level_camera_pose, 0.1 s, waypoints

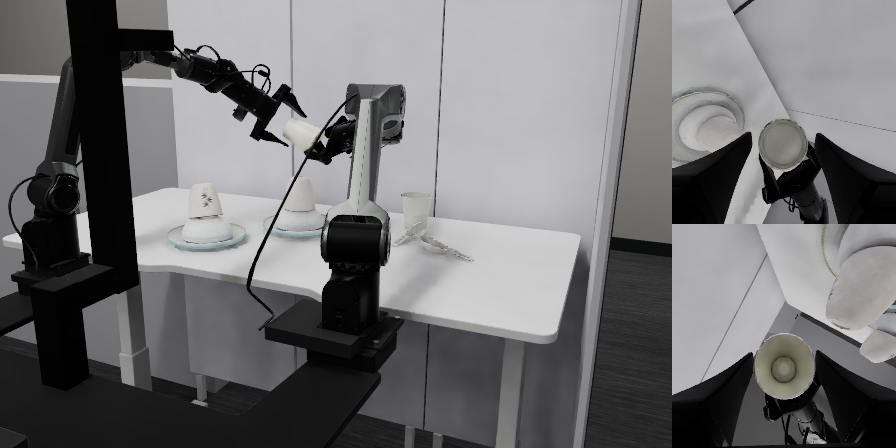R -37 221 1485, -67 27 69, -52 50 -69, 75. L -103 188 1509, 68 59 44, 52 -81 27, 75. Camera 426, 0 27 96, 100 -1 0
R491555621433527569448550431075 L474547627568559544552419527075

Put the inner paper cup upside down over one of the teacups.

R491555621432527569449550430073 L475548627569558543552419526074
